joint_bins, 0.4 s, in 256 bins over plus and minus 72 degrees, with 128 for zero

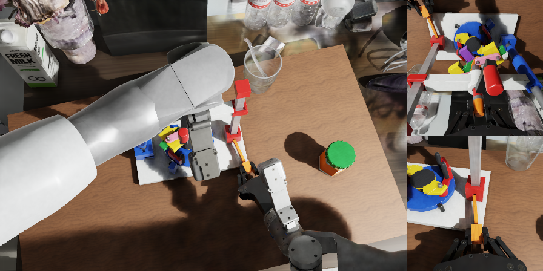R joints 23 51 -85 -113 57 -8 -56, 383 -131 92, 86 15 -50, 17 -99 0, 16. L joints -120 5 123 -82 -12 -18 -62, 476 -19 304, 27 2 -96, -3 100 2, 16. Camera 169 19 1042, 31 -7 -95, -23 -97 0

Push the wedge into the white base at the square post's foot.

121 115 135 131 125 130 112 2 128 128 128 128 128 128 128 16
